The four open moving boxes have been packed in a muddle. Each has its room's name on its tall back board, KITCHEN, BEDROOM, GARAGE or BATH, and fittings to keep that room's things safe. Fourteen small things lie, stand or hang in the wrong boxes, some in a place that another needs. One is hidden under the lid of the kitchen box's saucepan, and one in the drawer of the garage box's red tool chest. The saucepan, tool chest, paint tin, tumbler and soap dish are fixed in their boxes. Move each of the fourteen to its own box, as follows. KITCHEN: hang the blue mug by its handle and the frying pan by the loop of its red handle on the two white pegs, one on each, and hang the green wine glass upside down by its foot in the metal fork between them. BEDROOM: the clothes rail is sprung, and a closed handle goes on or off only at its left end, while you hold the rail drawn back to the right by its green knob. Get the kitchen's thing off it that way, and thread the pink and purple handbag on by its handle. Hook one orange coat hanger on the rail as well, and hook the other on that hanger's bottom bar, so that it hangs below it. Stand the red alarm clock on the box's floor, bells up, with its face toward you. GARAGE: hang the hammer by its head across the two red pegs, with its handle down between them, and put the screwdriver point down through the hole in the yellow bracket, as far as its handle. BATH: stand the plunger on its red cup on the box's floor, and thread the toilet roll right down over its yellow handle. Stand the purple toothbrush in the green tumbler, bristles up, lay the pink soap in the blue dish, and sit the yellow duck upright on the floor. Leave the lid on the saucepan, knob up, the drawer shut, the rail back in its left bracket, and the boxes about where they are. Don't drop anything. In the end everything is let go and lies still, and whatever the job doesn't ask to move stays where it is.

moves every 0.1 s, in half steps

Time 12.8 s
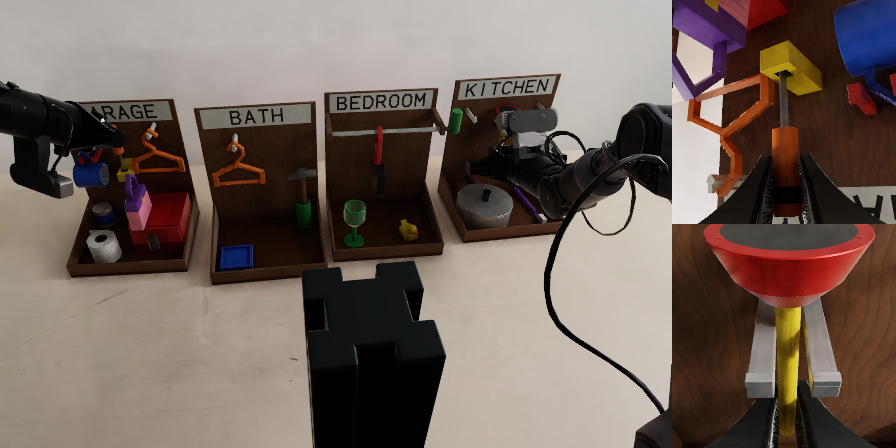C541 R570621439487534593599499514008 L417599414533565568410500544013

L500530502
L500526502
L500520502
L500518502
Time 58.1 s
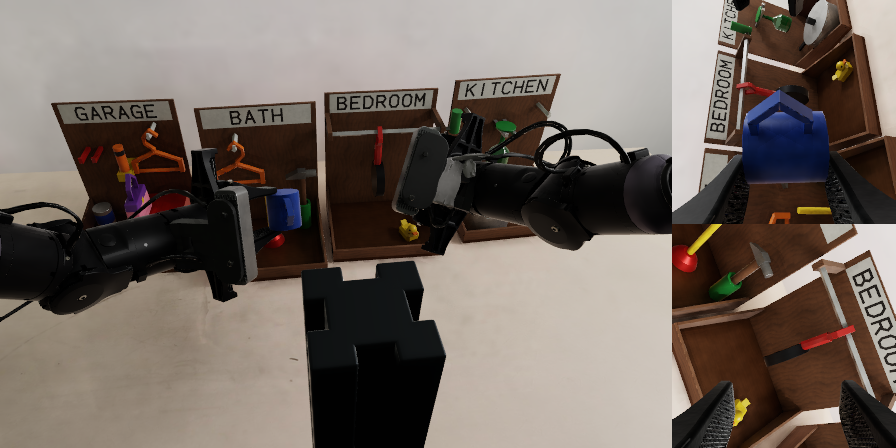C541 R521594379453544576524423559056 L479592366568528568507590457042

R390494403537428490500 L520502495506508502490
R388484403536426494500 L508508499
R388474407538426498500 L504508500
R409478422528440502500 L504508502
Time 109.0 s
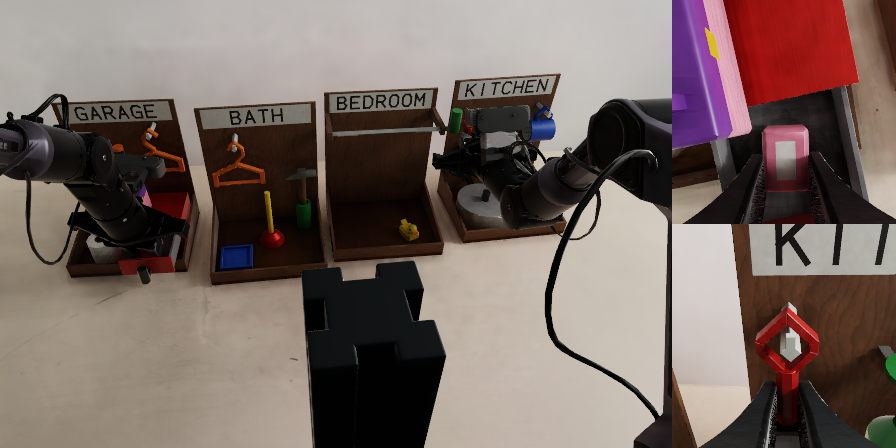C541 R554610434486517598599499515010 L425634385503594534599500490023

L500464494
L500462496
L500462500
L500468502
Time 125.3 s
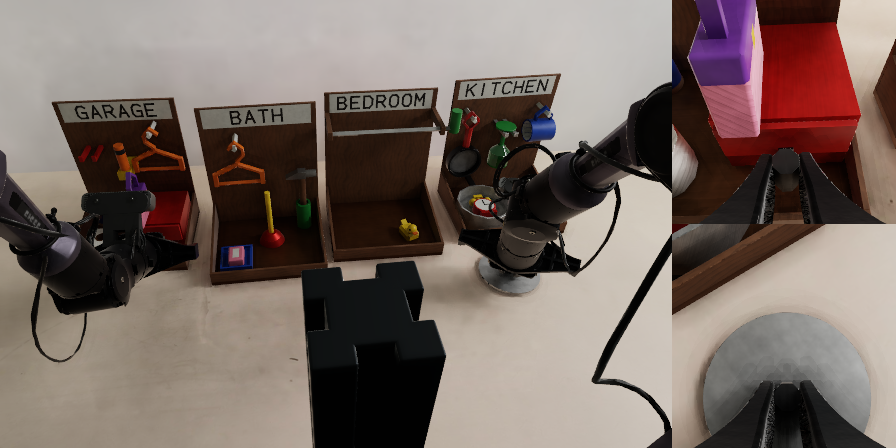C541 R567640386519588544592500461013 L425636392493551586600500508013

L497498508
L497498508502500500519
L497498508504500500519
L498498506502500500515
hold
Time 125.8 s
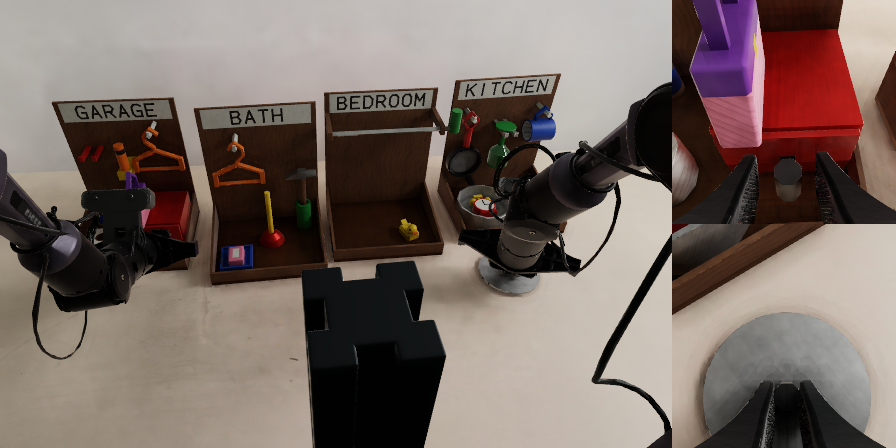C541 R567640386519588544592500461013 L425635393493550586600500508031

hold
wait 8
R500500500502500500518 L505492482
R500498500502500500518 L512484465
R500500500500500500514 L509476454
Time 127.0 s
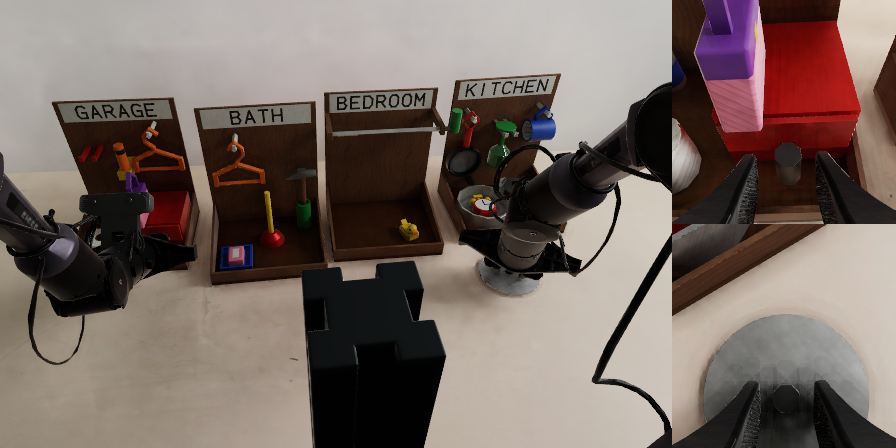C541 R567640386520587544592500461029 L425635390493551586600500508031

L507468454
R502486496500502498500 L502474470
R506472492 L501482484
R501454482 L502488494
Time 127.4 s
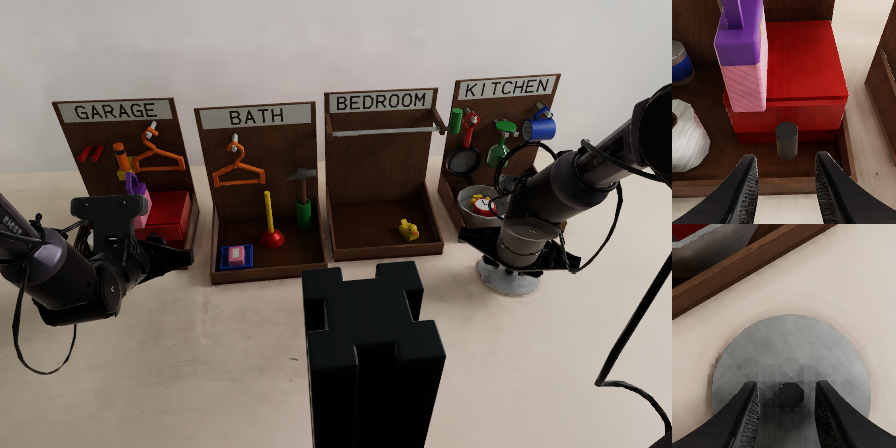C541 R566638386519587545592500462030 L426632385493551586600500508031

R498444472 L502490498
R493444482500500498500 L502492498
R488446499498496500500 L502492498
R496462528496488500518 L502494498
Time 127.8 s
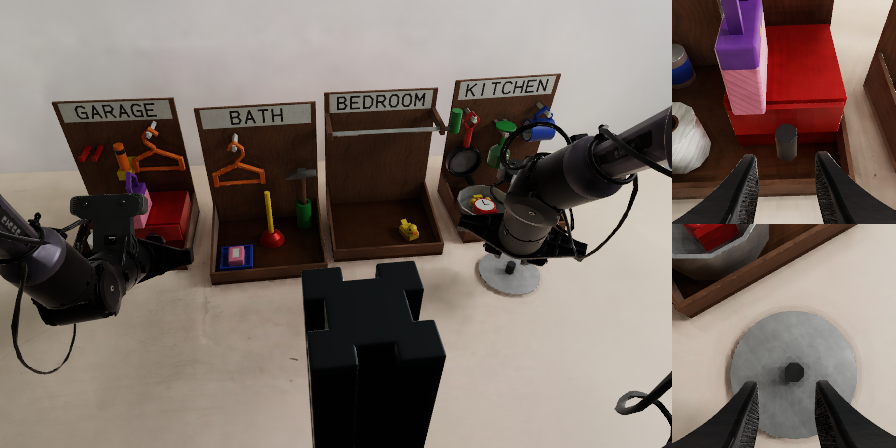C541 R564630385518587545593500464034 L426632385493550586600500508031

R503470552494482500518 L502496498
R510478565496476500510
R512488567494474498500
R510492567496470500500
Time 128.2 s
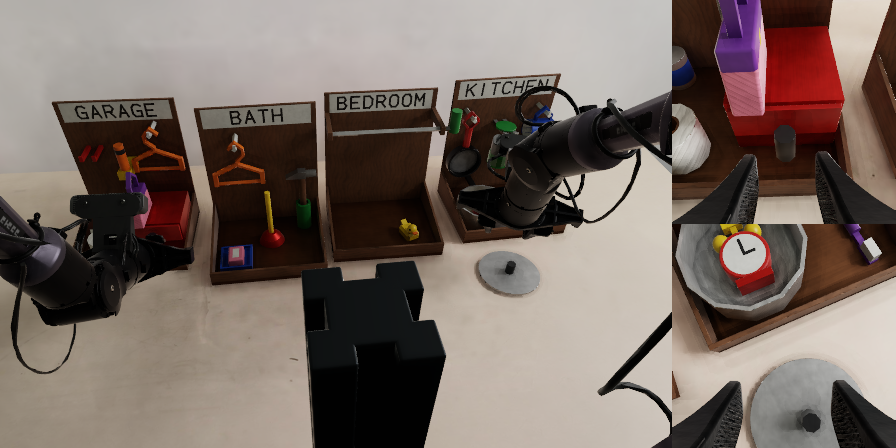C541 R564626395511588546597500477047 L426631385493550586600500508031

R506490568498468500500
R506488568500466500500
R506488570504466500500
R506488570506464498500
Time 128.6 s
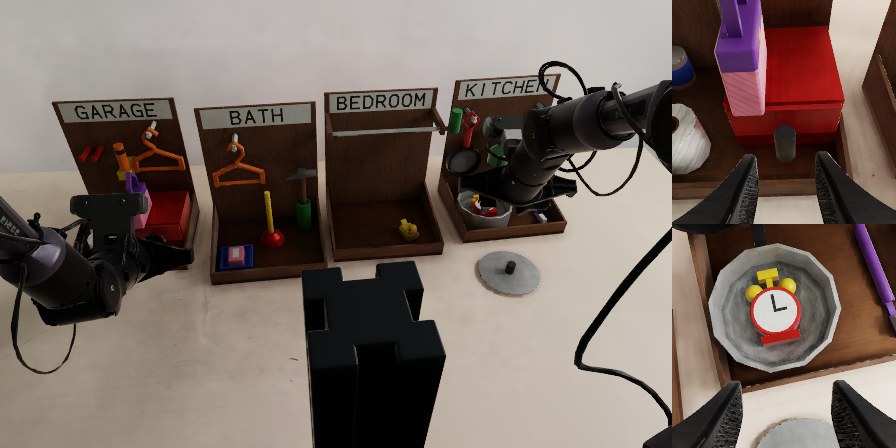C541 R565624406502588548600500497047 L426631385493550586600500508031

R506488568508464499500
R501498550506470498500
R496506530502476498500
R495508514500488498500
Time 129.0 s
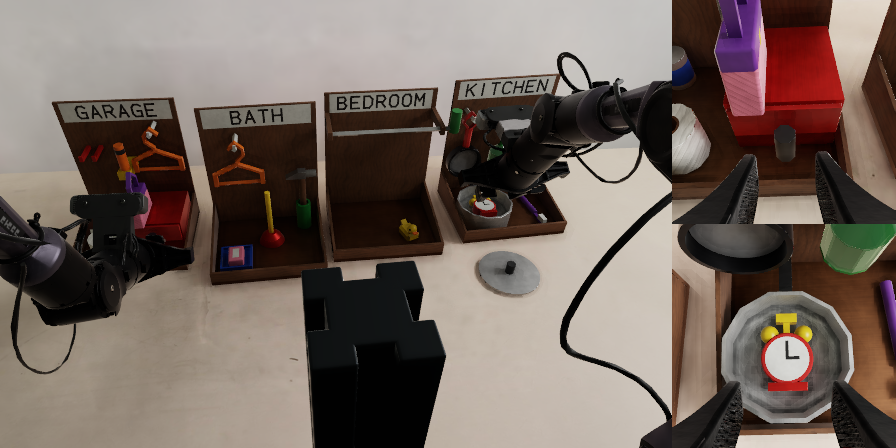C541 R564625414494586550599498515047 L426631385493550586600500508031

R499504508
R502500506
R502498506
R504496506
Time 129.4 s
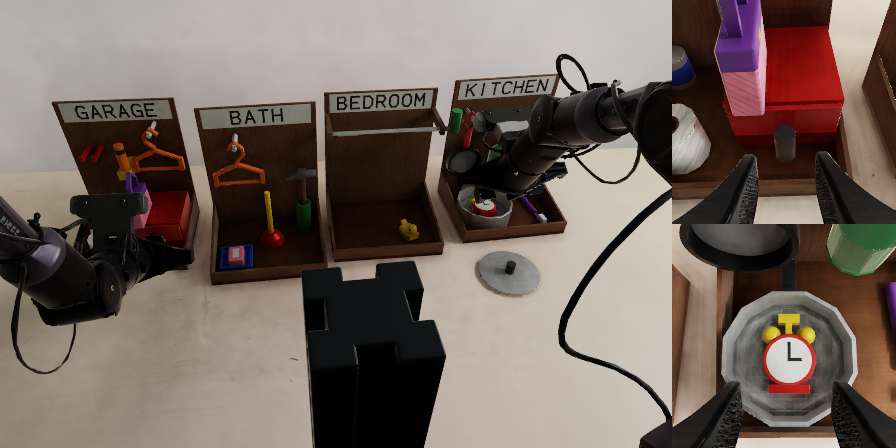C541 R564625414494586550599498516047 L426631385493550586600500508031

R502496504
hold
hold
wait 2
R501514514502502502500
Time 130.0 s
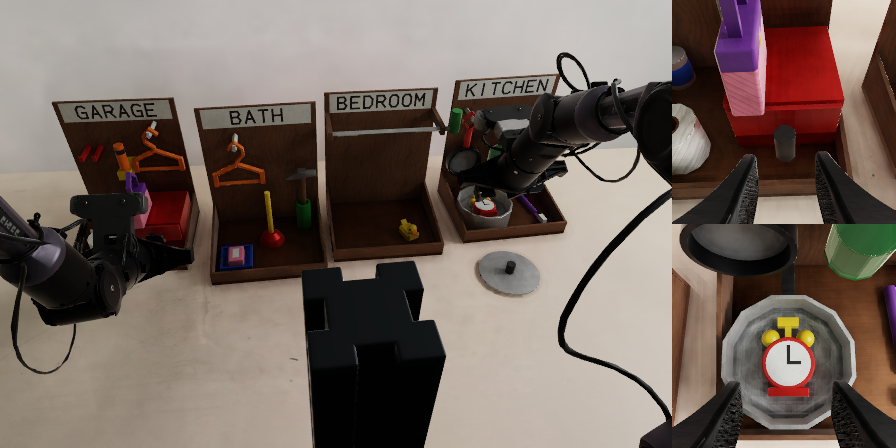C541 R564625415494586550599498515047 L426631385493550586600500508031

R500526530504502502500
R496542538
R495548542
R496540534
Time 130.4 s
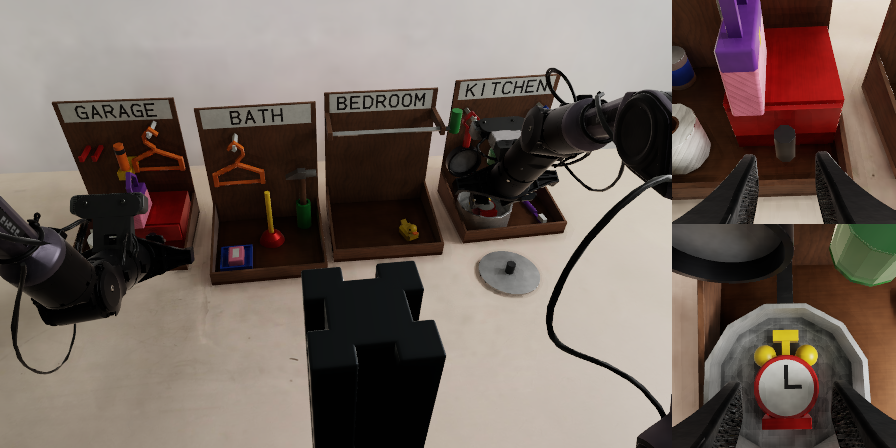C541 R564633419493587549599500514047 L426631385493550586600500508031

R494530524504500500500
R495514514502498498500
R497502508
R498498504
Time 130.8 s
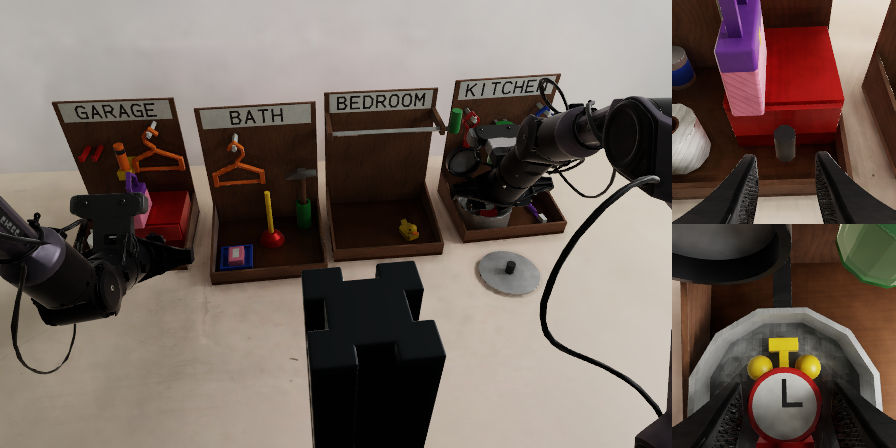C541 R564636420493587549599500514047 L426631385493550586600500508031

R498498504
R498498504502498498479
R498498504502498498479
R498498504502498498488
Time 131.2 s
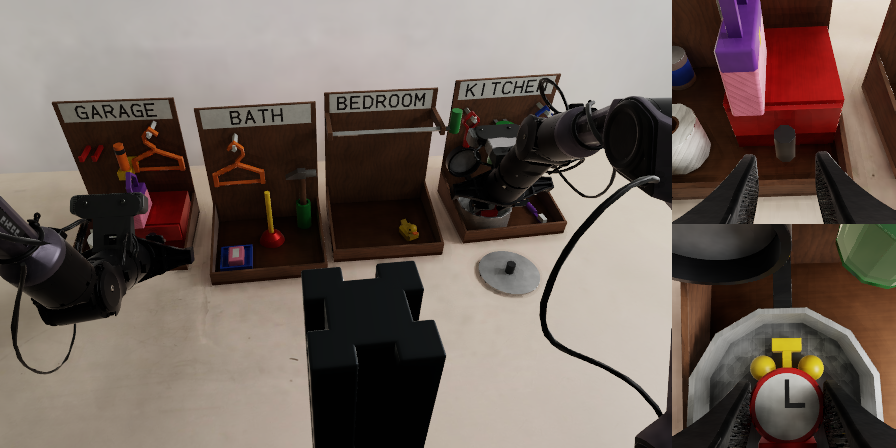C541 R564636420493587549599500514037 L426631385493550586600500508031

R498498504502498498490
R498496504502498498490
R498498502502500500490
hold
R498498502
hold
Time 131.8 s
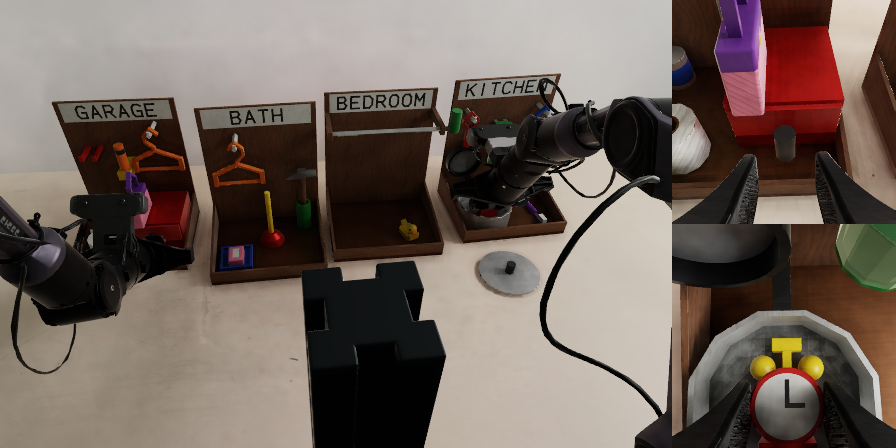C541 R564636421493587549599500514037 L426631385493550586600500508031

hold
R500482498500498498490
R502466494
R502452494
R500440494
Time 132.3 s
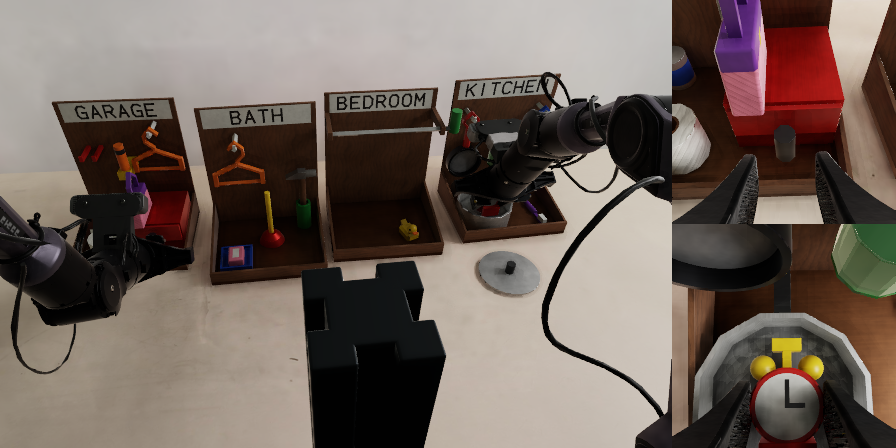C541 R564633420494587549599499515037 L426631385493550586600500508031

R498442498
R498450502
R498466502
R498478498
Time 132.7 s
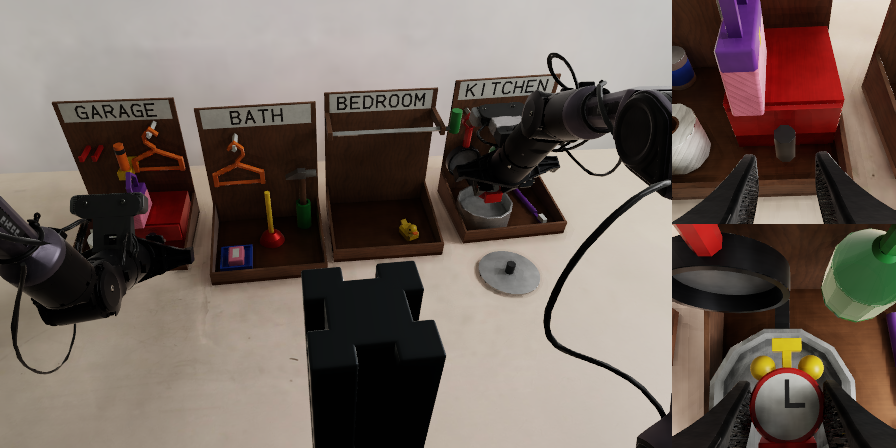C541 R564627421494586550599498515037 L426631385493550586600500508031

R500486496
R500488496
R500488498
R498486498
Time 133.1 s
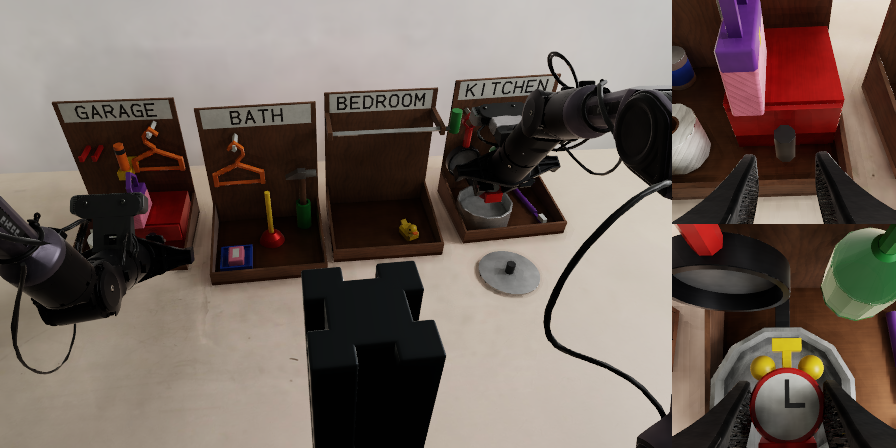C541 R564627421494587549599499515037 L426631385493550586600500508031

R500488498
R500490500
hold
hold
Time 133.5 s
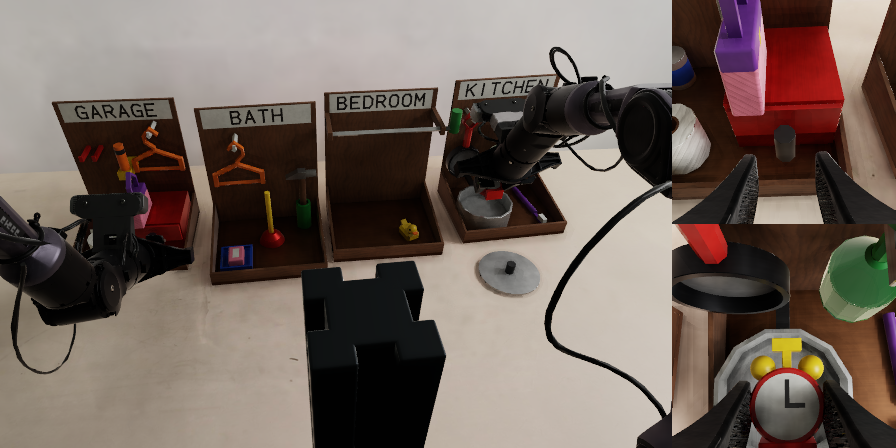C541 R564625421494587549599499515037 L426631385493550586600500508031

hold
hold
R501502484498500502490
R504504466494496502490
R497496448494490500490
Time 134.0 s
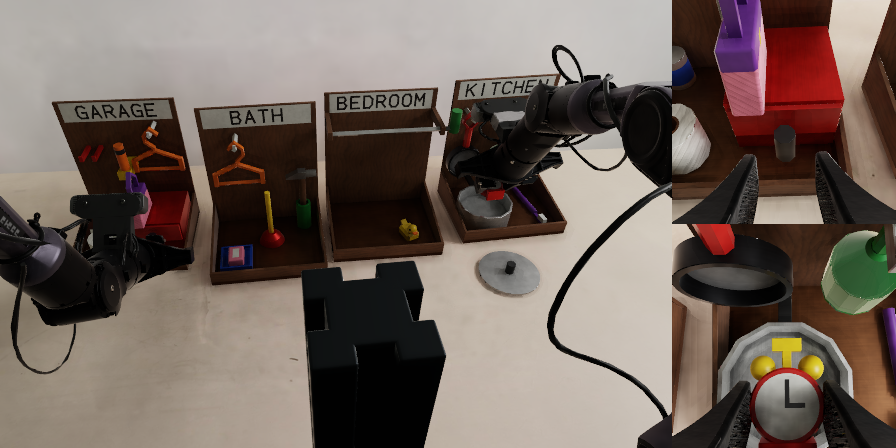C541 R563624418493587549599499517037 L426631385493550586600500508031

R492488435494484500490
R480488433492480499490
R470492434492476499490
R458502437492474497490
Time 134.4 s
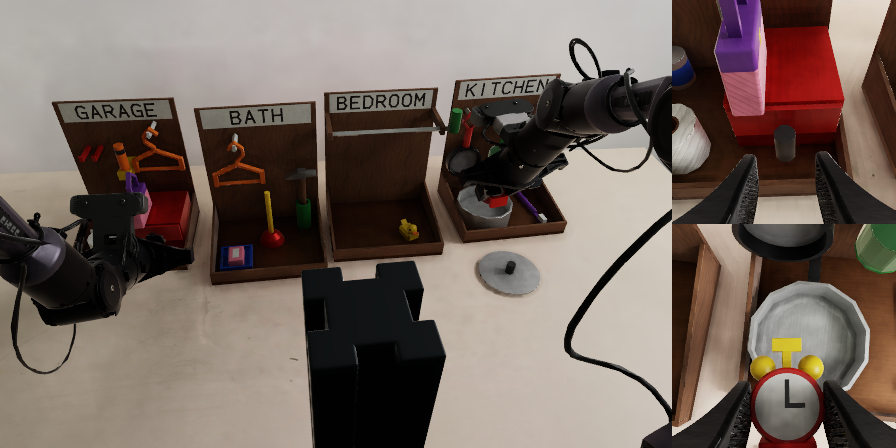C541 R561621409489588546596498528037 L426631385493550586600500508031

R446510438492470497490
R435516444490466499490
R433520446490466499490
R431522448490466499490
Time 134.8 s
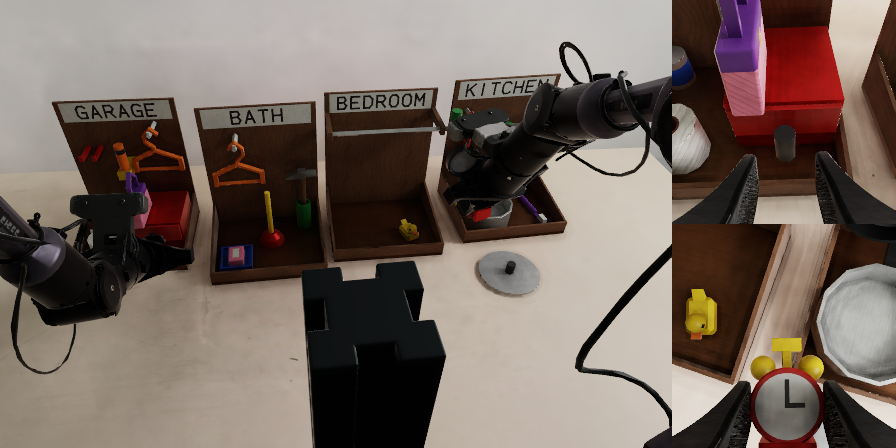C541 R551621401482590540589498545037 L426631385493550586600500508031

R431522448492464499490
R431522450492464501490
R431522451492464501490
R431520455494464502490
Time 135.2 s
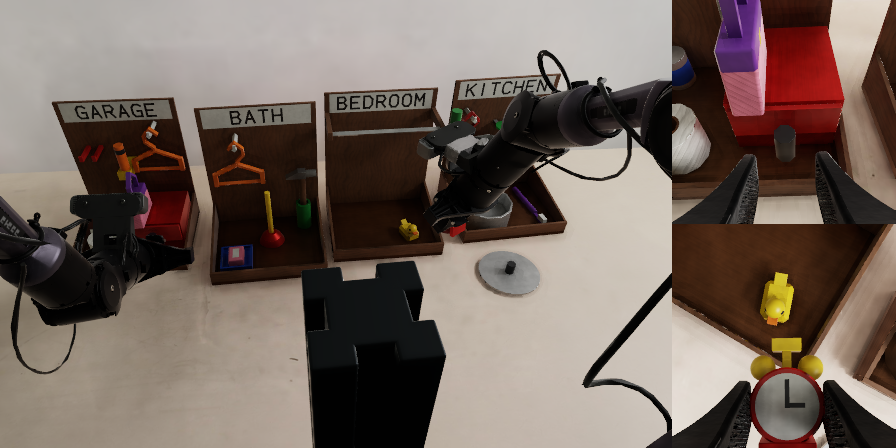C541 R539623395475591533578499562037 L426631385493550586600500508031

R430516459496464502490
R431526457494464502490
R431536455490464501490
R431540451490462501490
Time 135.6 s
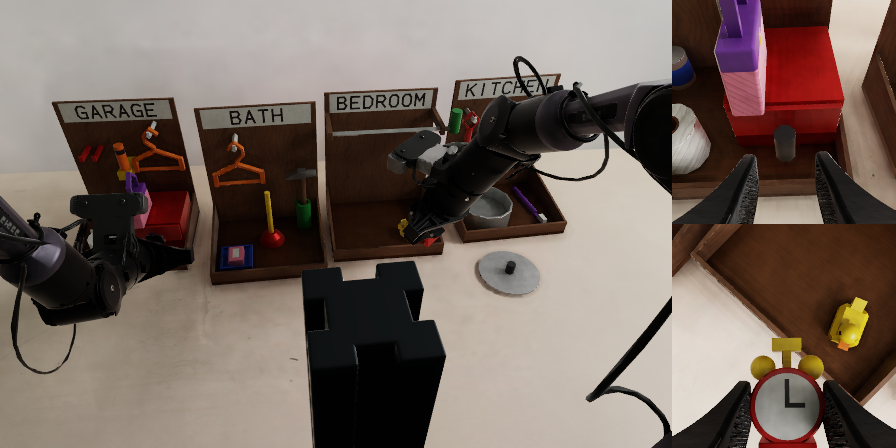C541 R528625390468591527563499577037 L426631385493550586600500508031

R431540450490462501490
R431534451492462503490
R431532451494464504490
R431530451494462504490
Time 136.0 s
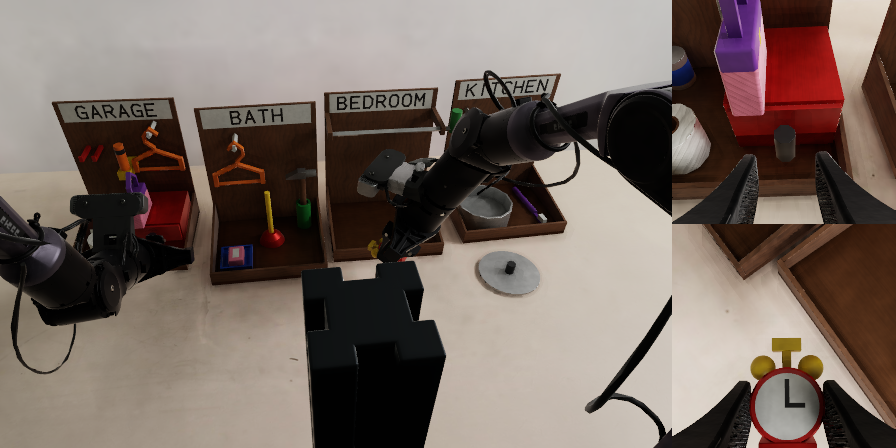C541 R517628383463591519545500589037 L426631385493550586600500508031

R431530453494462504490
R431530453496462506490
R431528455496464506490
R431526455497464508490
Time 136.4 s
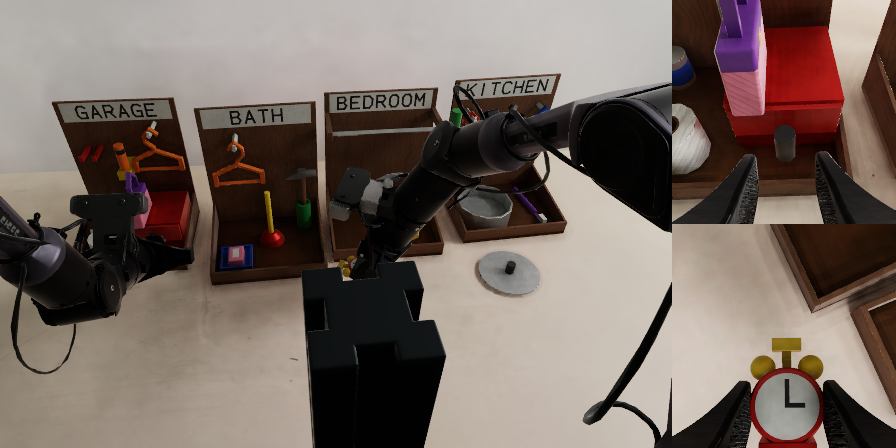C541 R506631377458590511525501597037 L426631385493550586600500508031

R431526455497464508490
R429526455497462508490
R429526455497464508490
R431524453497464508490
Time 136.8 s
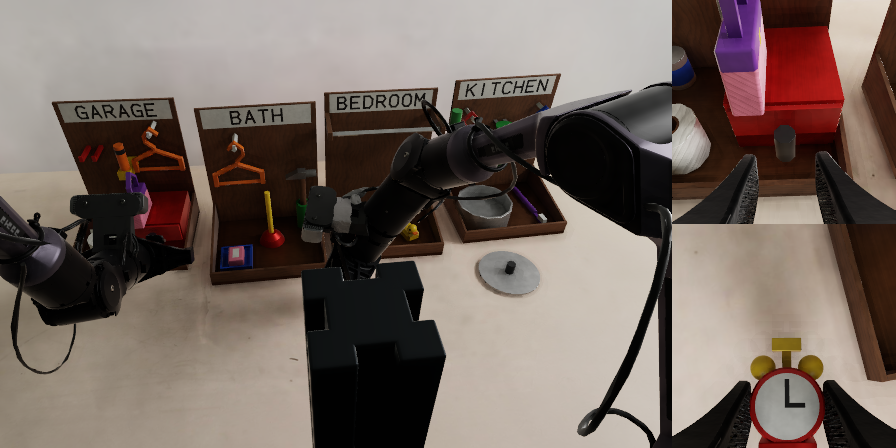C541 R494633371453588503505500600037 L426631385493550586600500508031

R433524454497464508490
R448516465500472506490
R462508473500480506490
R479506483498490504490
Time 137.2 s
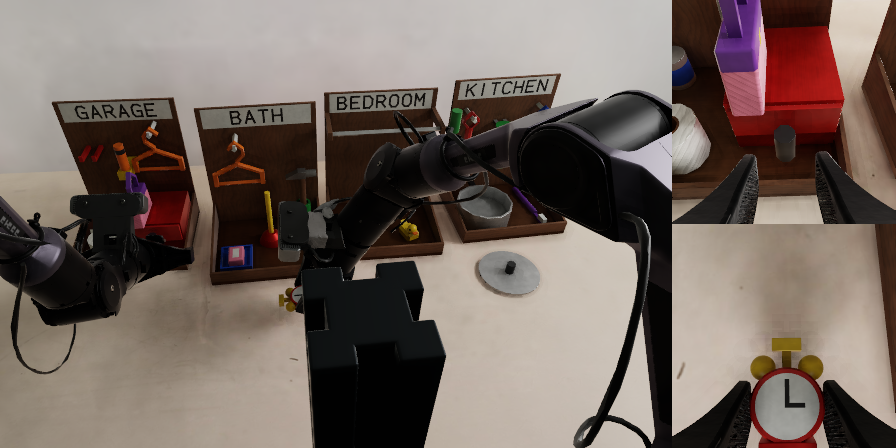C541 R486634366450587497489497599037 L426631385493550586600500508031

R491506489496496502490
R497510492
R497512492
R499512490
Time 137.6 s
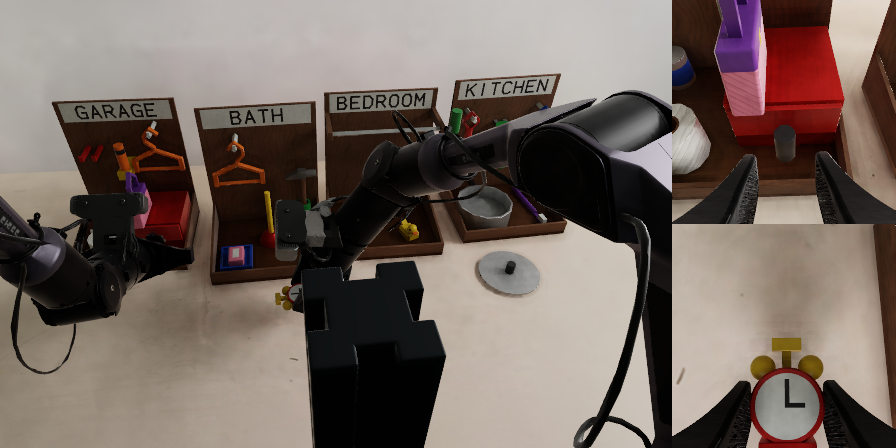C541 R485634366450586497488496599037 L426631385493550586600500508031

R499512490
R499510492
R498506494
R500504498
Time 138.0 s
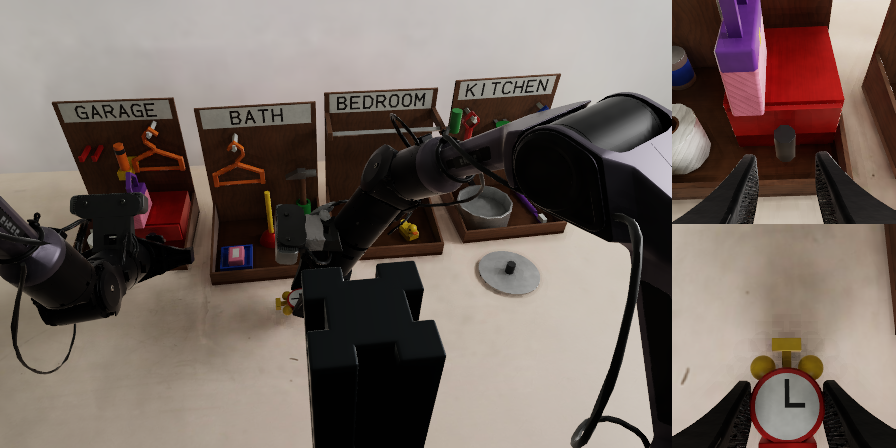C541 R485635365450586495488499599037 L426631385493550586600500508031

R500502498
hold
hold
hold
R506510498
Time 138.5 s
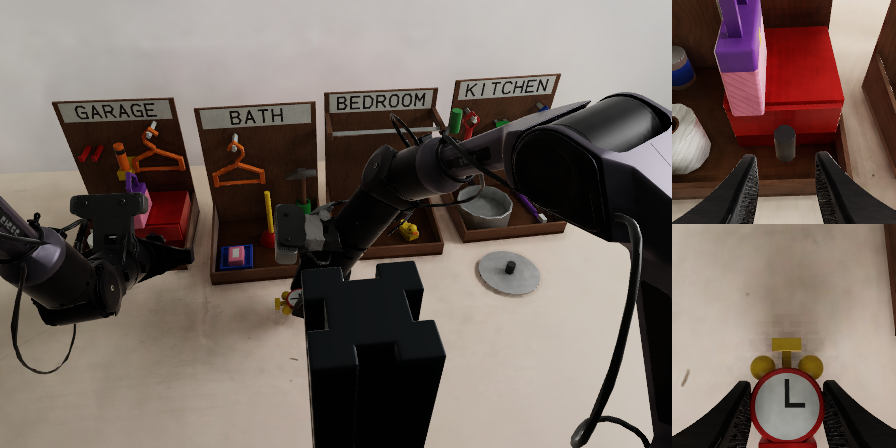C541 R485635365450586495488499599037 L426631385493550586600500508031

R508518499502502498490
R510524499
R508524505
R501522508
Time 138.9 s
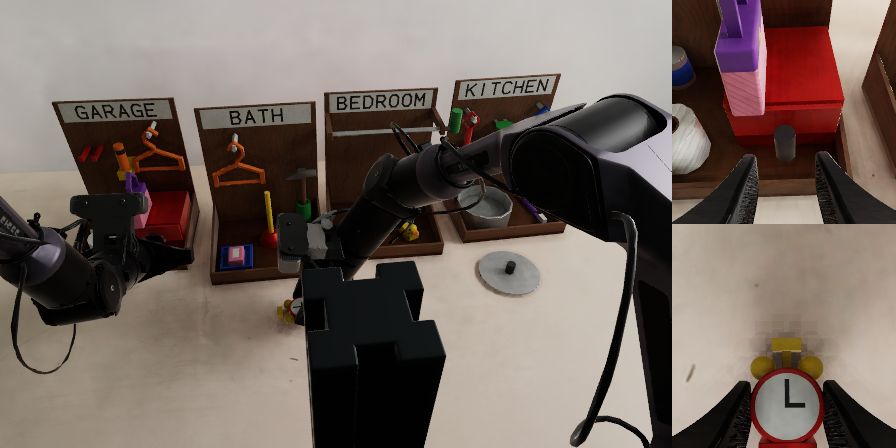C541 R486638364450586494487500599037 L426631385493550586600500508031

R499520508
R500520506502500500490
R500518502
R500512502
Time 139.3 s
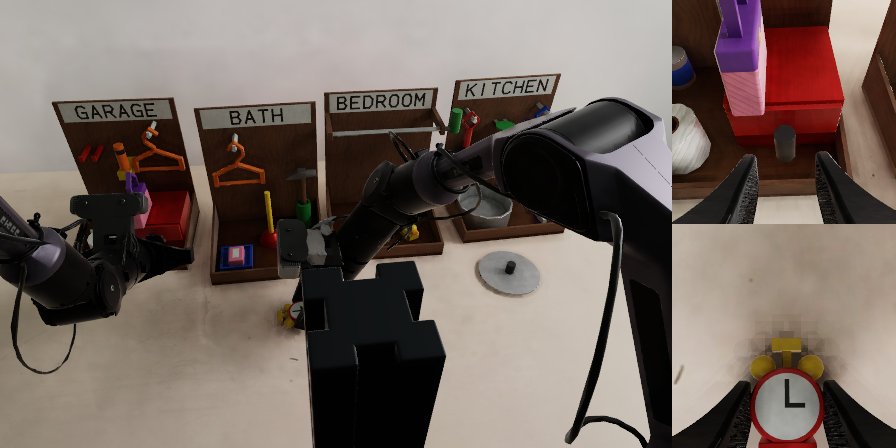C541 R485641364450586494487500599037 L426631385493550586600500508031

R502506504
R502504504
R502504504
R502504506
R504504506
R504504504
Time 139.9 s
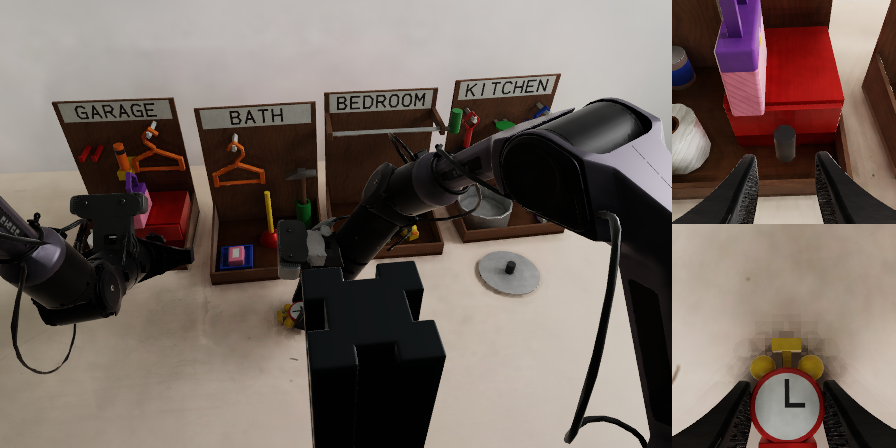C541 R485641365450586495487499599037 L426631385493550586600500508031

R502504502
hold
hold
hold
hold
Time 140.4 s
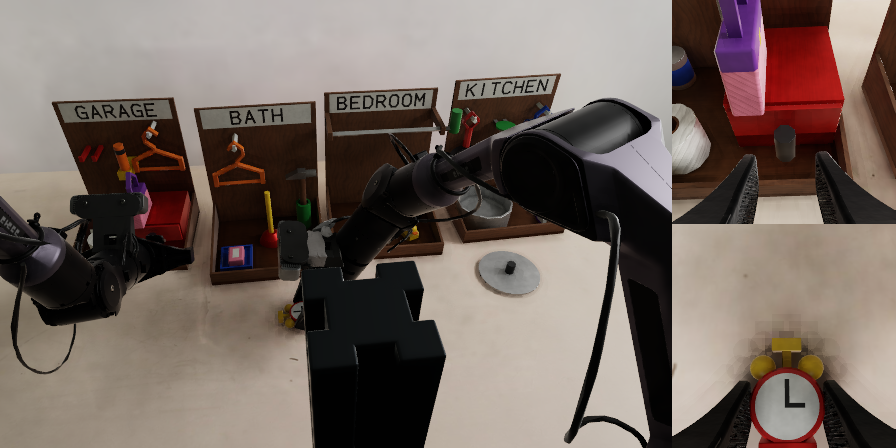C541 R486641365450587495488499599037 L426631385493550586600500508031

R500500500498500500519 L512500501495498490525
R500500500498500500519 L524498502491492477525
R500500500498500500513 L545502491481484457513
L559502482474476442500
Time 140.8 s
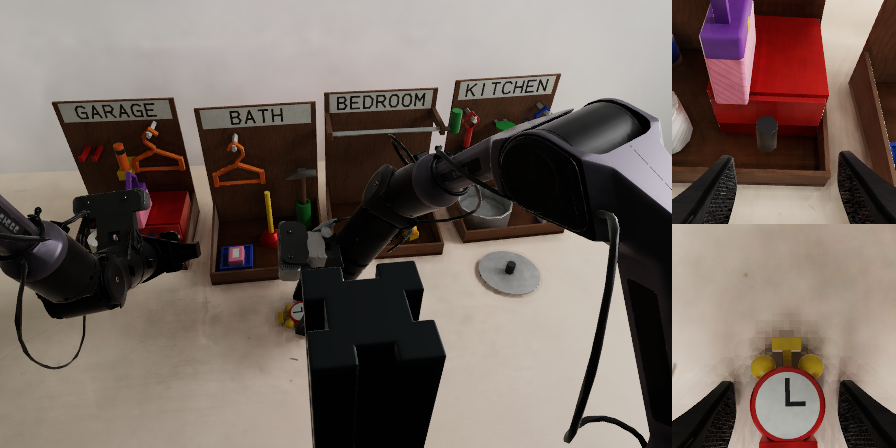C541 R486642365450587495488499599055 L431632383496556583598488514056

R508484501 L568504474466472434500
R516468501 L570506470462470431500
R530448504 L570506470460468431500
R541434511 L570506468458468431500
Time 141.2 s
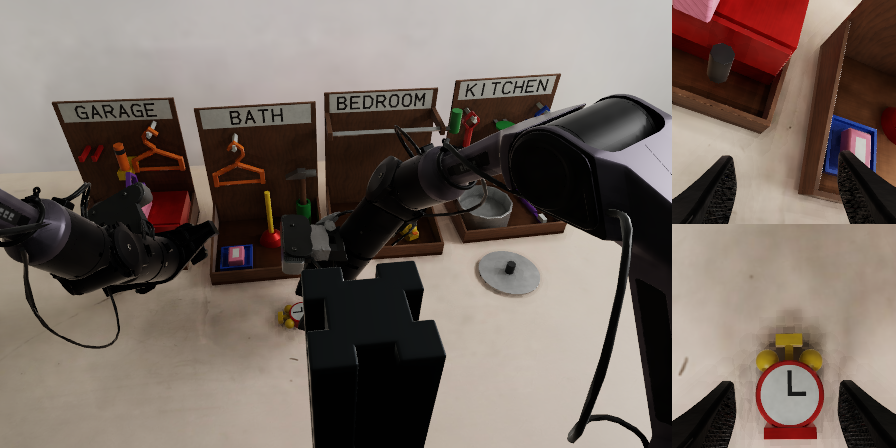C541 R487637365450586494487499599055 L442633378506571570584458536056

R569434518502514500500 L568504470458466433500
R591444524500526500500 L568502470456466435500
R626466528496540498475 L560510472454464437500
R650484532494550498475 L552516471450462439500
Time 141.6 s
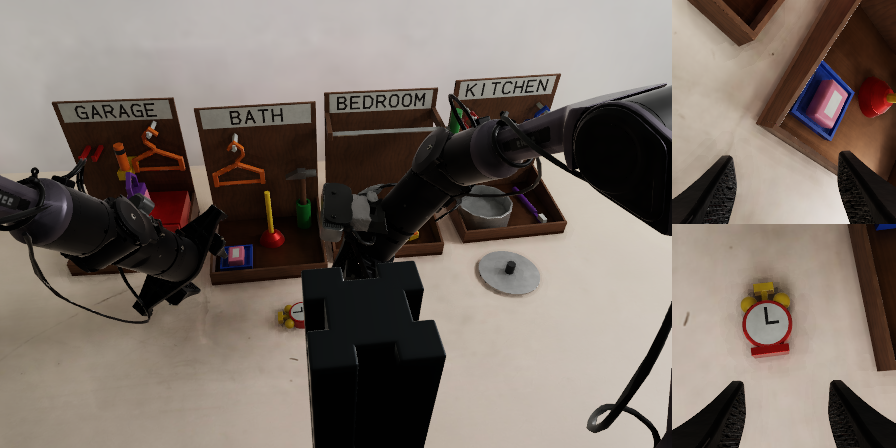C541 R502629369449586501502500600038 L454633372521581554556445562056

R664496533494558498486 L552516473448464441500
R668498537498564498500 L554516473446466440500
R666496539502566498500 L558514472444468440500
R664494539502568498500 L560510470444468442500
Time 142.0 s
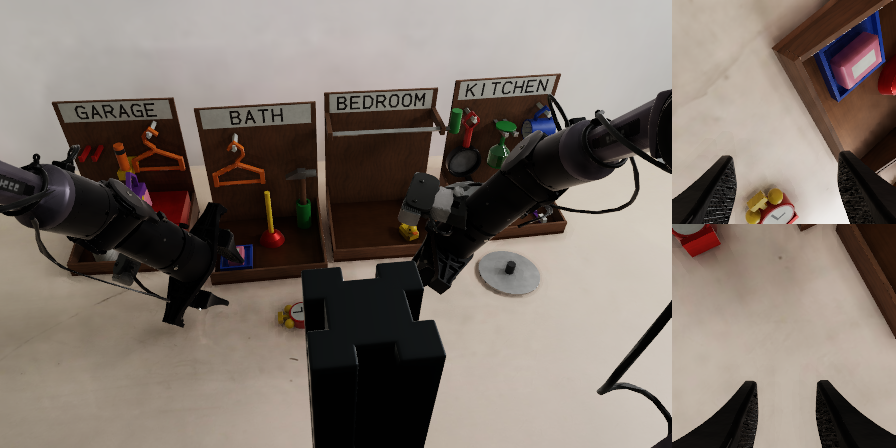C541 R529629374453587515536503593031 L463633368539585537524452585056

R664498537502566498500 L560506472441470444500
R666504535502568498500 L560504472439472444500
R664502533504564498500 L560504470437474446500
R664500531506562496500 L560506466437476446500
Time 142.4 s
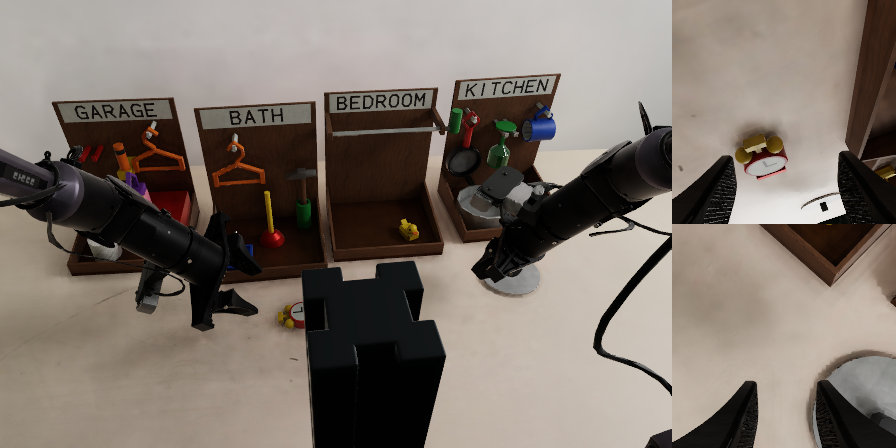C541 R556630379462587531566502575031 L472633364558579518498479598056

R627496524508548497500 L548502473451482459500
R591494518506534496500 L535496480464486470500
R550494509504518498500 L521494491481492483500
R524494504502510500500 L510496499491496489500
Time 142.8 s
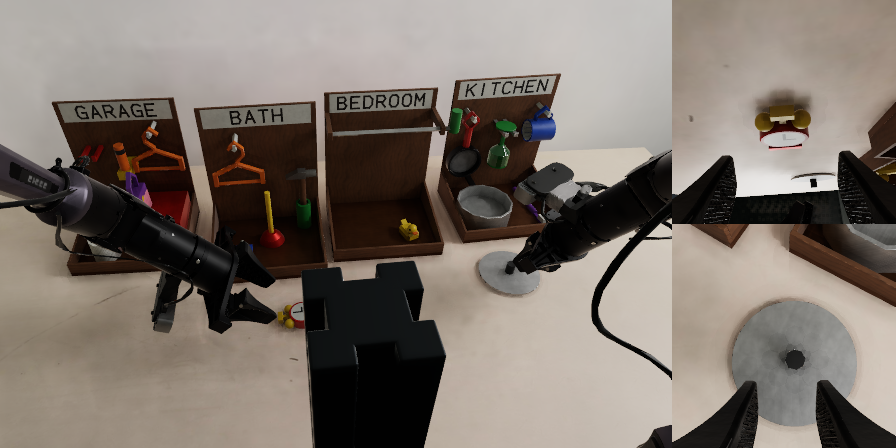C541 R569630382470587539578499562031 L478632361568573510489496599056

R512494503502506500500 L506500500494500494500
R510494503 L504502498494500496500
R508496503 L504502498494500496500
R508496501 L504502500496502496500
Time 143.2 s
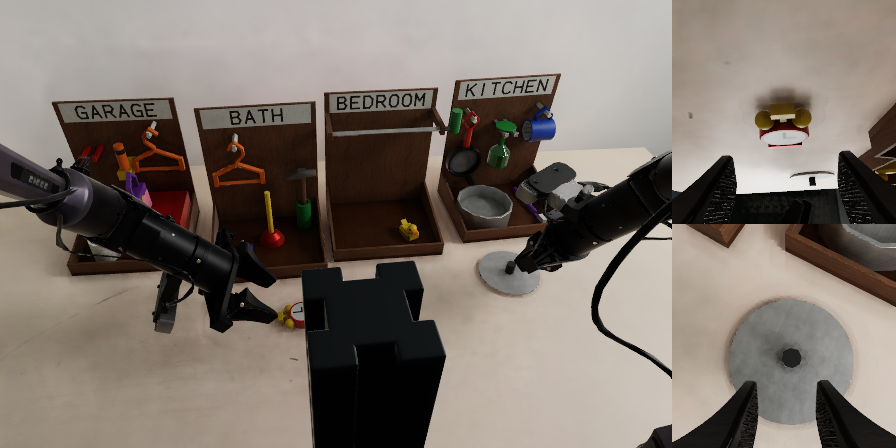C541 R570630382470587539579500561031 L478632361569572510488498599056

R508496503 L502500500
R506496500
hold
hold
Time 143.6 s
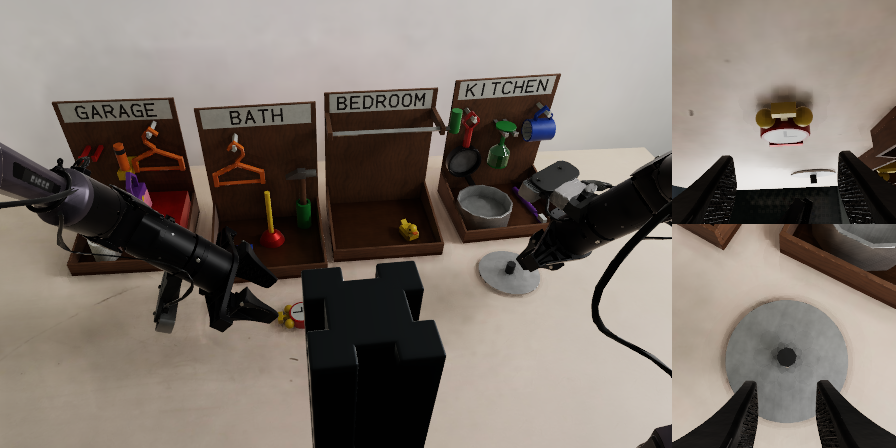C541 R571629382470587540580499561031 L478632361570571509489499599056

hold
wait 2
R491518513500498498500 L518516501502500502500
R482536529502496498500 L534532504504502502500
R476554535 L544544507
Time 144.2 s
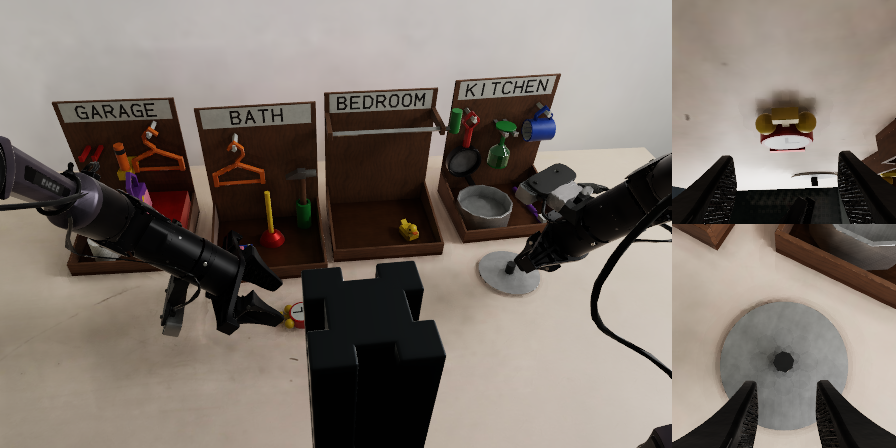C541 R570633384471587540580499560031 L481634361570571508489500599056

R474560534 L548548507
R482546527 L538536508502498502500
R491532521502500498500 L526526508
R495516514 L512512507500496500500
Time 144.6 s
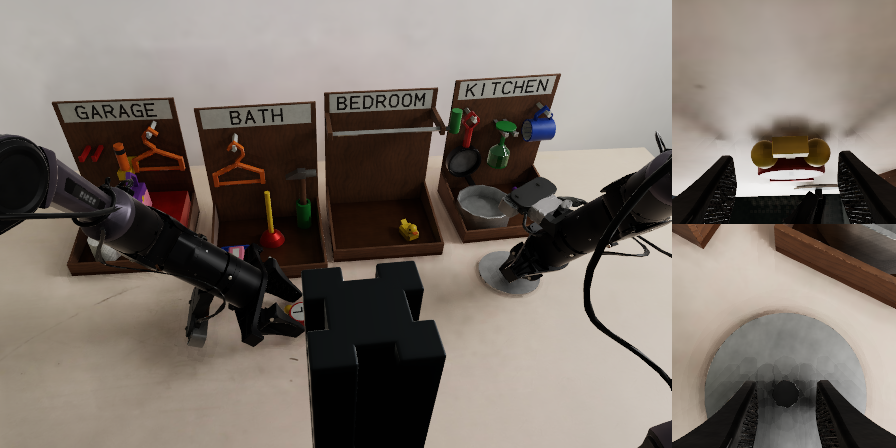C541 R568640387471587541580499559031 L487640362570571508489500599056

R497506508500500500500 L504506504
R496504504 L500502504
R496504504
R496504504500498500475 L500502502502500502472
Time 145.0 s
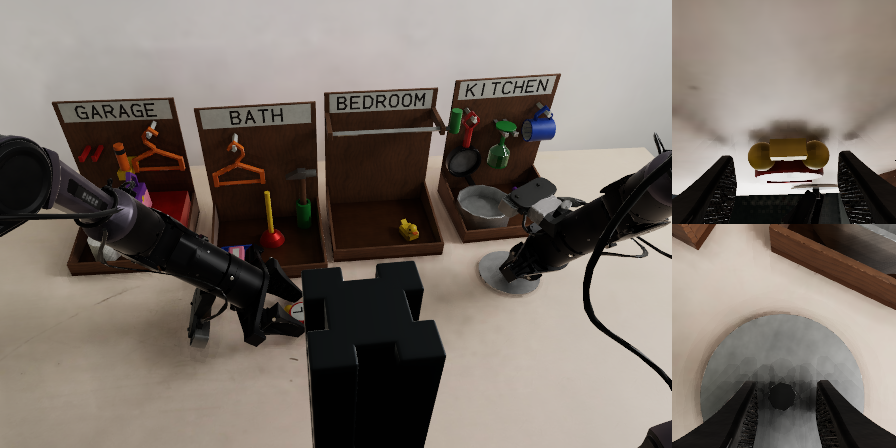C541 R568640387472587541581498559025 L487640362571570508488501599050

R496504504500498500475 L500502502502500502472
R496504504500498500487 L500502502502500502484
R496504504500498500493 L500502502502500502489
R496504504500498500493 L498502502502500502489
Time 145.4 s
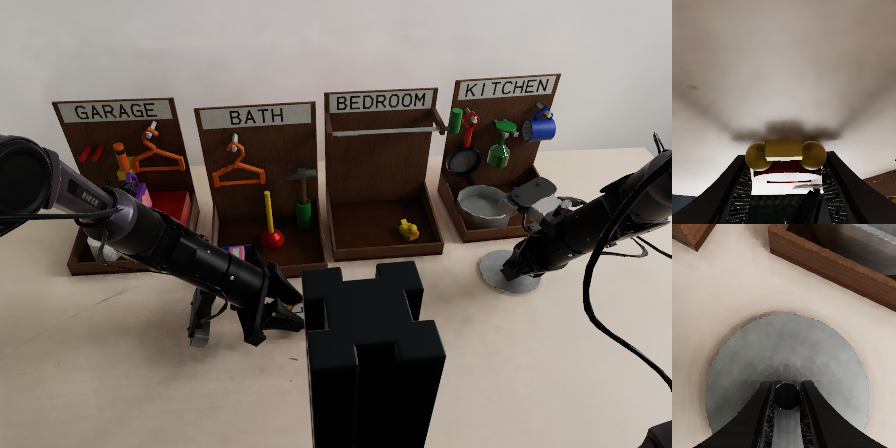C541 R568640387472587541581499559014 L487640362571570508488501599039

R498504502500498500493 L498502502502500502489
hold
hold
hold
